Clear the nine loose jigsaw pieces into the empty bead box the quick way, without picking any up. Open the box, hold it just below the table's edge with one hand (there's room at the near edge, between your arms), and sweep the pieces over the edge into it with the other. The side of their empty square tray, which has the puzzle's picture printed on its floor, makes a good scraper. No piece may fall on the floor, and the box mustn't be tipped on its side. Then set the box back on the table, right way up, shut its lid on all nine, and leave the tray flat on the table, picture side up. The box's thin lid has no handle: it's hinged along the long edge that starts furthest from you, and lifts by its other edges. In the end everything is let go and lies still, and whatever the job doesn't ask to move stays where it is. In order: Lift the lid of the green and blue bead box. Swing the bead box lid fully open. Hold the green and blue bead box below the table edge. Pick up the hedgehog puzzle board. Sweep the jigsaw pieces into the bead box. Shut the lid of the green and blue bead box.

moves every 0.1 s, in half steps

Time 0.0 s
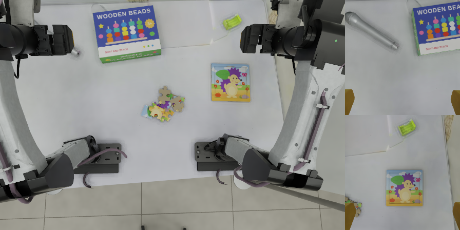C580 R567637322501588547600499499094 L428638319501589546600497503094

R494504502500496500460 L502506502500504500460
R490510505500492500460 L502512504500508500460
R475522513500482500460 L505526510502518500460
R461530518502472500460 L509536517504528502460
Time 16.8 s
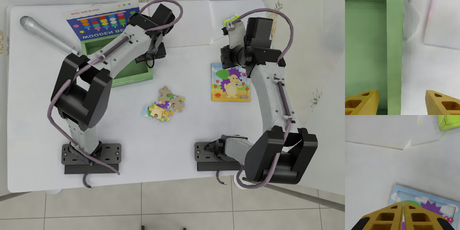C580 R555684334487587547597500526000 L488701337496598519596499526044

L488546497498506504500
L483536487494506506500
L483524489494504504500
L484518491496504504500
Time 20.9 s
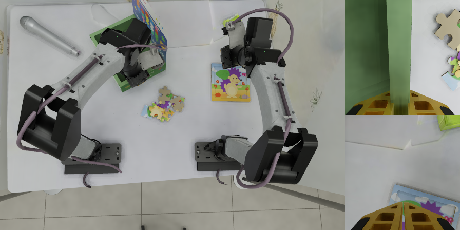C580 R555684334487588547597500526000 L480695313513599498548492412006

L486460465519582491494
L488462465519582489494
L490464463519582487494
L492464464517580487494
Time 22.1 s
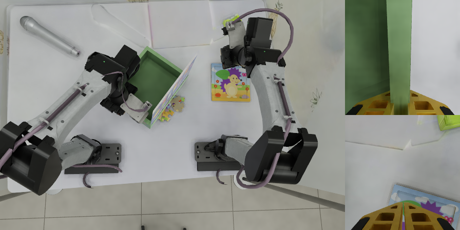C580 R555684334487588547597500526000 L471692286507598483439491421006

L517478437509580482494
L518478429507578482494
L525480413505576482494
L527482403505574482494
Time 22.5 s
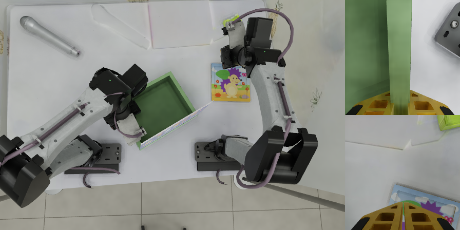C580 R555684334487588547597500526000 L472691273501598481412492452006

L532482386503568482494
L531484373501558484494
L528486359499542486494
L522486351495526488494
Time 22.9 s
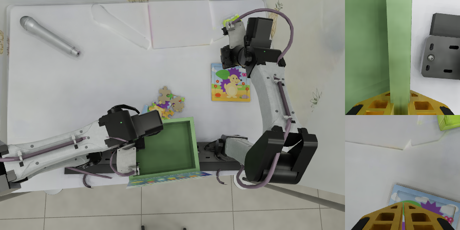C580 R555684334487588547597500526000 L475691252496599485400494492006

R496506494500502500530 L514490349493508490494
R495512488500506500530 L512496348491494489494
R490528467500514500518 L506502348489482489494
R487544447498522500500 L500508350488474493494
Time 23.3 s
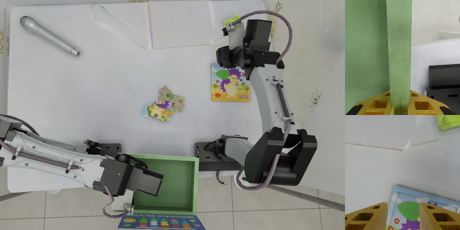C580 R554685333488587548597501523029 L475693228498599485400499506006

R482558427496528500500 L497514366490470497494
R482562423498534498500 L498522380494470498494
R486562423498538498500 L501520406496472496494
R490558427498538498500 L506516422496476494494
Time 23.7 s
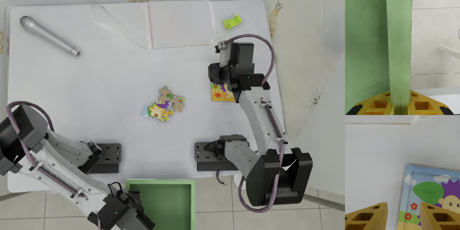C580 R550694322493587549599502512029 L473699209498599484400498500006

R499544446498534496500 L509506444496480494494
R504534460498528496500 L512498457496484492494
R509524476500520496500 L516488471495488490494
R509518482500514496500 L521482475493492488494
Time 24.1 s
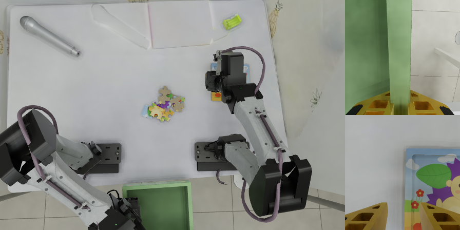C580 R549697317498587549600502500029 L472702205497599485400496494006

R507514486500508496500 L521480479493494488494
R505512486500504496500 L521480479493496488494
R505512486 L521480479493498488494
R505512486 L521480479493498486494
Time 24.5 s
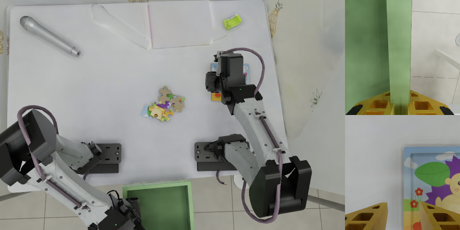C580 R549698316499587549600502499029 L472702205498599485400497493006

R505510490 L519480483495498488494
R502506494 L515482487494498492494
L513482487494498494494
L511484489494500494494
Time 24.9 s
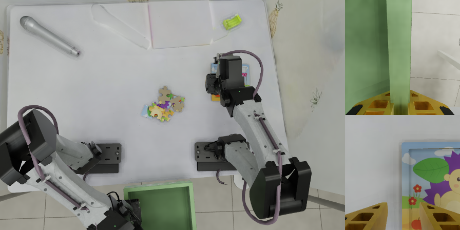C580 R550699315501587549600500498029 L474701204501599484400500492006

L509486490494500496494
L504492494
L502494496
hold
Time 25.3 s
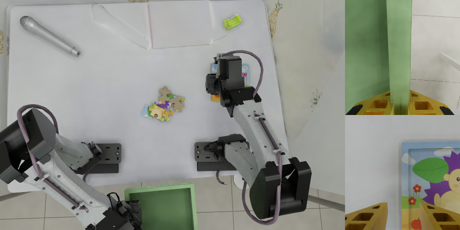C580 R550699315501587549600500498029 L475700203503598483400501492006

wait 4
R500512504 L500508500
R500526508 L500518498502502500494
R501550510496502500500 L500540498504502500494
R502570508492502500500 L496566504510500505494
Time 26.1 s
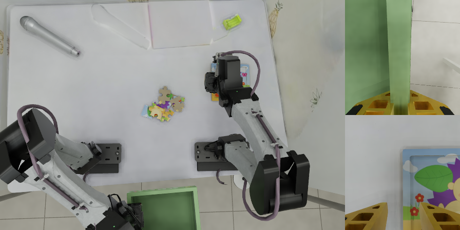C580 R549703318501585552600501498029 L477700199507597478400505492006

R502568500490502497500 L487592511518500507494
R504556494492502498500 L477612527525500511494
R504540492494502500500 L472608537527498513494
R504532494494502500500 L476598539529498512494
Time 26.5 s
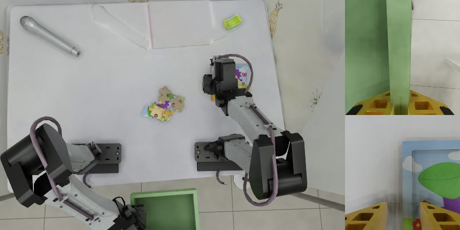C580 R549710319501586551600500497029 L478711197506598482400504493006

R504524494494502500500 L478586541532498510494
R504516494 L478580543534498508494
R504510494 L477572549532498508494
R504508496 L481564549530498506494
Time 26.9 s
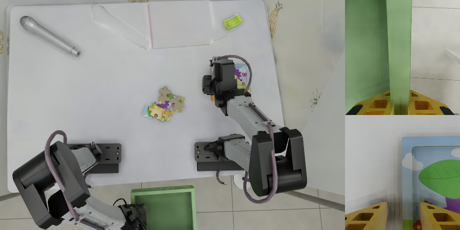C580 R549712318501586550600500497029 L477720199503600491400503494006

R504508496 L481552549524496503494
R504508496 L479544551522498503494
R504508496 L479538553518498505494
R502506498 L477538559520498507494
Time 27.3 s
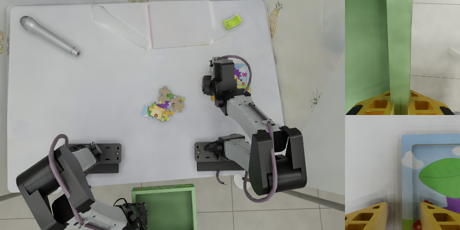C580 R549712318501587549600500497029 L478722200505600493400504494006

R500504498 L475536559518498507494
R500504498 L475534555518498507494
R500504498498500500471 L477530551518498507494
R500504498498500500471 L479528547516498505494
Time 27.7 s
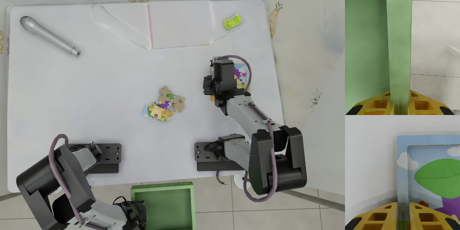C580 R550712318503587550600499496009 L477723201504600494400504494006

R496504498498498502491 L481528547516498505494
R496504496498498502492 L481528547516498505494
R496504496498498502492 L482526545516498505494
R496502496498498502492 L484522539514500505494
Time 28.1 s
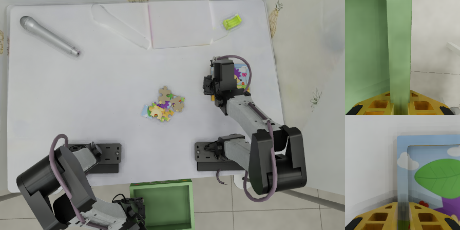C580 R550712318503587550600499496009 L476725204503600498400503493006

R496502496 L489516525510500505494
R496502498 L493508514506500502494
R496502498 L496504508
R496502498 L496504508
R496502498 L496504508
R496502498 L496504506
R496502498 L498502506
L498502504
L498502504
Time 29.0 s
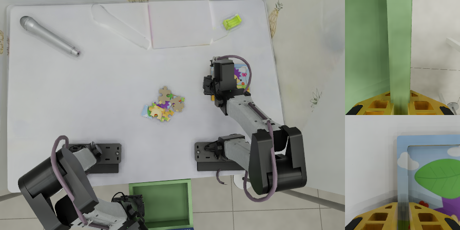C580 R550712318503587550600499496009 L475726206502600500400502494006

L498502504
R496502498
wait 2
R498496498
R498488498
R496472502500496502492
R496456504
R487442515506484498492
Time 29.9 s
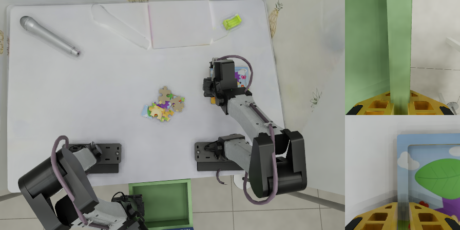C580 R549712315501590543600500498009 L475726206502600500400502494006

R478428529514474499492
R462426542520458497492
R451422553524446495492
R441426553526434493492
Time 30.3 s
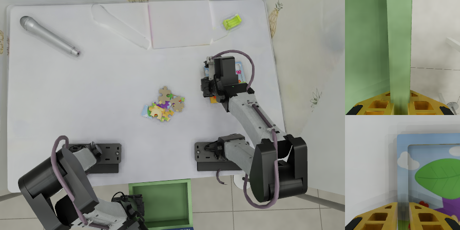C580 R545708315493591541599502514009 L475726206502600500400502494006

R435432551524428493492
R432440544522424493492
R430448544520422493492
R428458544522420493492
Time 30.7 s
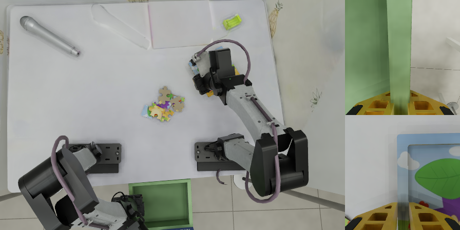C580 R535704318478590538588501548009 L475726206502600500400502494006

R423468546522420495491
R421482546522420495492
R417492550524420497492
R423494550524428497492
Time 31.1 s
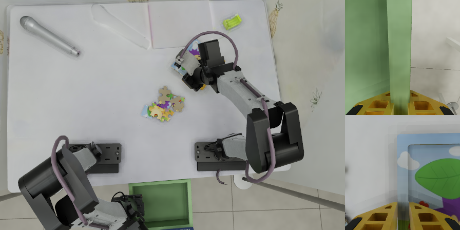C580 R522707321464590525560502580009 L475726206502600500400502494006

R429492548524434499492
R445482545524450499491
R456476544524462501492
R470470538524476501491
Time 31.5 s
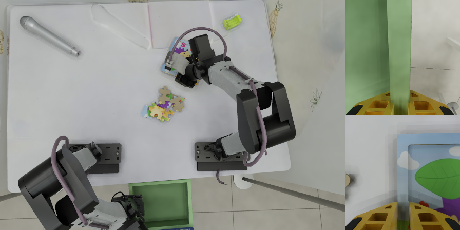C580 R515710322459590517539501592009 L475726206502600500400502494006

R478468537522484501492
R484468535520490501491
R486468537520494501491
R486468537518496501491
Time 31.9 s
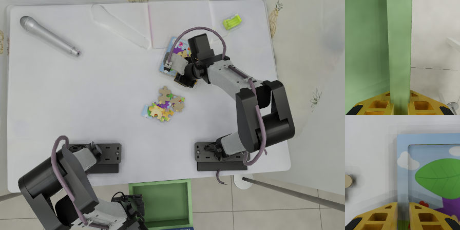C580 R514710322458589517536499593009 L475726206502600500400502494006

R486468537518496501491
R490472530516498501491
R497484518510498499491
R502490508506500498491
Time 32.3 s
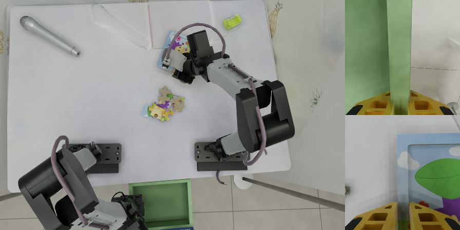C580 R513708326457588521534495594009 L475726206502600500400502494006

R502490508
R502492506
R502492504
R500492504
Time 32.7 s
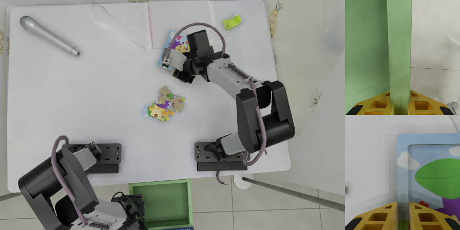C580 R513707326458588521534494594009 L475726206502600500400502493006

R500494502
hold
hold
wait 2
R497506490
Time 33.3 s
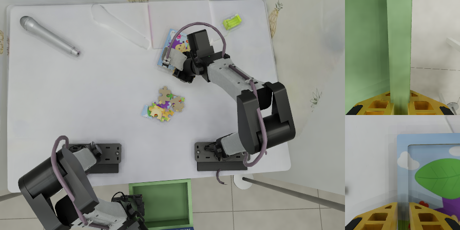C580 R513707327457588523534492594009 L475726206502600500400502493006

R493510482
R490524459
R491540437492502498492
R498548432488504497492
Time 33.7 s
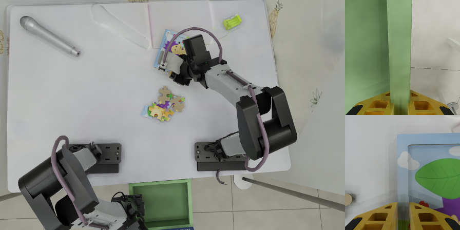C580 R509707324456586526532488594009 L475726206502600500400502493006

R501544440488506497492
R508532460490508497492
R510526470490506495492
R511522479490506495492
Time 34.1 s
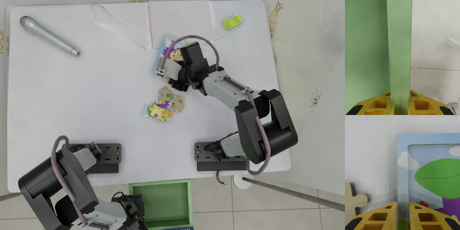C580 R508709320456586525532489594009 L475726206502600500400502493006

R511522479490504497492
R511520479490504497492
R511520479490504497492
R511518481492504498492
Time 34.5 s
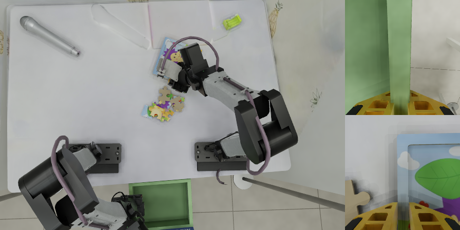C580 R509710319456587525533490594009 L475726206502600500400502493006

R507514486494502498492
R504508492
R502504498
R502504498
R502502498
R502504498
